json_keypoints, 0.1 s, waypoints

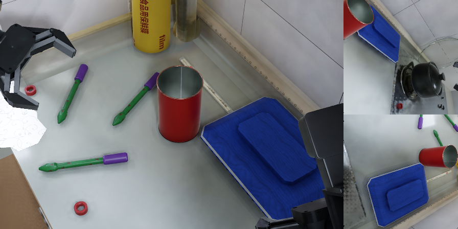R 402 -226 262, 23 56 -80, 96 -27 8, 107. L 248 189 218, 54 -72 -43, -84 -48 -25, 107. Camera 90 -409 829, 35 55 -76, 85 -53 0
{"right": {"points": [375.0, -293.1, 357.5, 341.7, -208.9, 256.5, 463.0, -243.6, 266.9]}, "left": {"points": [183.0, 275.0, 269.8, 195.2, 158.2, 201.9, 301.3, 219.6, 233.4]}}

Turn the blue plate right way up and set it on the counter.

{"right": {"points": [390.1, -278.0, 368.3, 346.8, -201.5, 264.9, 471.4, -221.5, 275.6]}, "left": {"points": [192.3, 274.7, 283.6, 193.3, 160.2, 210.8, 304.8, 209.1, 245.4]}}
